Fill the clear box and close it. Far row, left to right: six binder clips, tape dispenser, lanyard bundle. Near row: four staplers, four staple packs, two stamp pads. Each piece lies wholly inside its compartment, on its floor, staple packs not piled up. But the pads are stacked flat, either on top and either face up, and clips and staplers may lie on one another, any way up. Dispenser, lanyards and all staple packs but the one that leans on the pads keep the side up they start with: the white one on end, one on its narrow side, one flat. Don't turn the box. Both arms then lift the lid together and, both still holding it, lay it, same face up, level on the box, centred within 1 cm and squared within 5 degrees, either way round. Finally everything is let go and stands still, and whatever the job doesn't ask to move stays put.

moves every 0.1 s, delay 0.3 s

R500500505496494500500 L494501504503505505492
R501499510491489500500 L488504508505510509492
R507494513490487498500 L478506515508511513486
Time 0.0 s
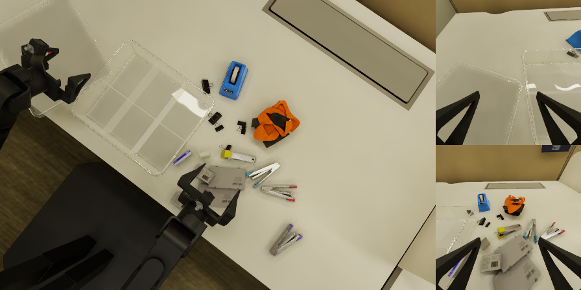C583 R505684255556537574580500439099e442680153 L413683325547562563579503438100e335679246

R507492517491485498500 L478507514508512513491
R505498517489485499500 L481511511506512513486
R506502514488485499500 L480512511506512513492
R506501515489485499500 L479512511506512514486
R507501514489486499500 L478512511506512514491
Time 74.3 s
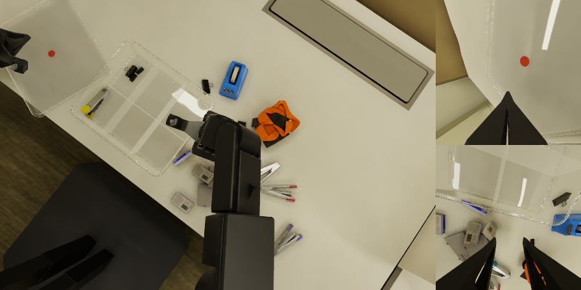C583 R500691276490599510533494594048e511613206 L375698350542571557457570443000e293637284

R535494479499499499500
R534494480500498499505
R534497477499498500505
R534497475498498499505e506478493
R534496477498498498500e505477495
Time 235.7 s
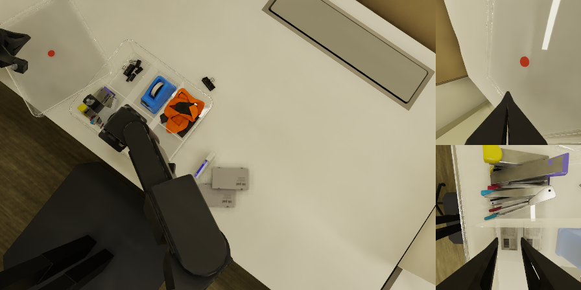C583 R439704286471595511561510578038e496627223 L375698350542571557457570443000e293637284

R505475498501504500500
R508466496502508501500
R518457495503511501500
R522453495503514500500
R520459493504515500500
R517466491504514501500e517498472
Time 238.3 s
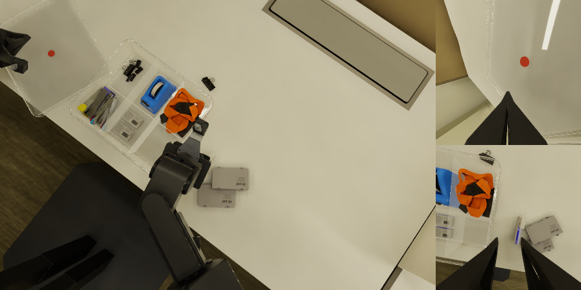C583 R489684267515594529588500452038e511630187 L375698350542571557457570443000e293637284

R511508499500504499500
R509509499500503500500
R506508500
R504508500
R503507501500502501500
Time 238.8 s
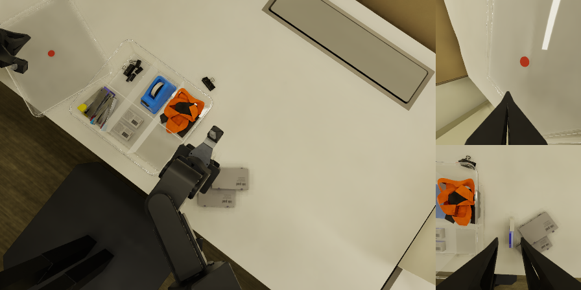C583 R495688265520594528582500443038e511632185 L375698350542571557457570443000e293637284

R502507501
R502506501500502501500
R502503500
hold
hold
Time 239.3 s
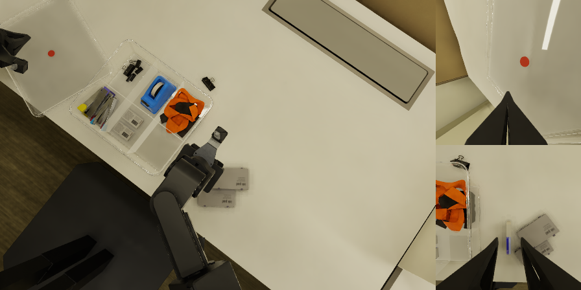C583 R496691266521594528581500442038e510634185 L375698350542571557457570443000e293637284

hold
R500505503
R501510505
R500513505
R501508502
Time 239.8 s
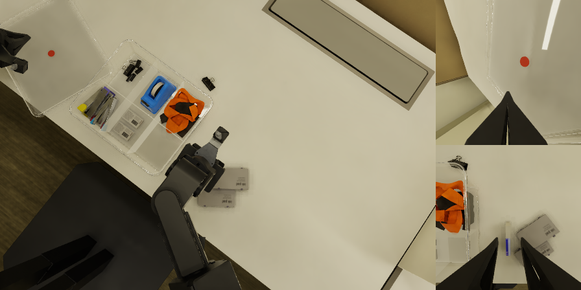C583 R497691267521593529581500441038e509634185 L375698350542571557457570443000e293637284

R501506501
R502506501
R501509501
R500509501
R500509501
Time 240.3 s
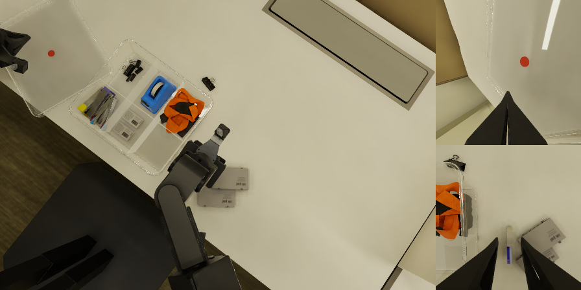C583 R498695269521594528581500441038e508636187 L375698350542571557457570443000e293637284

R500506500
R500503499
hold
hold
hold
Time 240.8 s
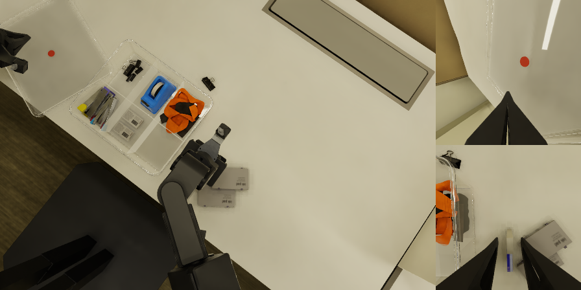C583 R498698269521594528581500441038e507638187 L375698350542571557457570443000e293637284

hold
hold
R500500500500500500461
R500500500500500500461
R501500500500500500477
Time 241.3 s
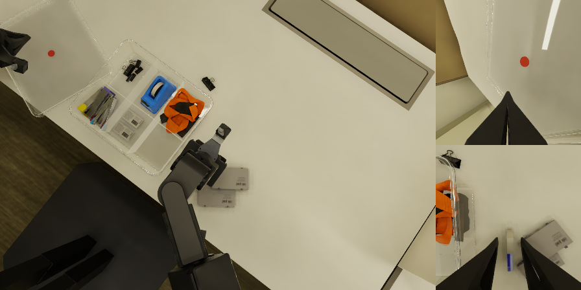C583 R498698269520594528581500441038e507638187 L375698350542571557457570443000e293637284

R501500500500500500491
R500500499500500500491
R501500499500500500491
R504494504
R507488510
R515482521
R521479530
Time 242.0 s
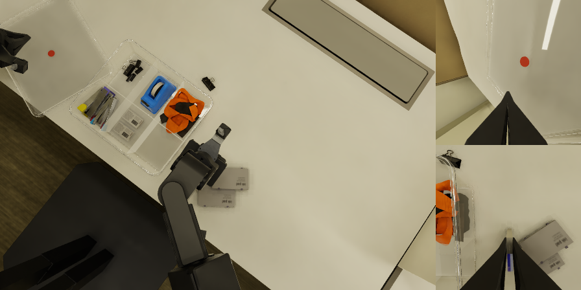C583 R498698269520594528581501441009e507637188 L375698350542571557457570443000e293637284

R522479538
R522484538
R521489537
R522489537
R523488537501502498491
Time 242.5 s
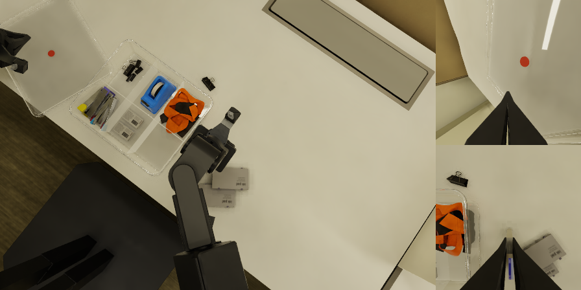C583 R504694280519594527581501442009e507633196 L375698350542571557457570443000e293637284

R523488538501503498491
R520488538e488491533
R518488539e485490535
R510489539
R503489538
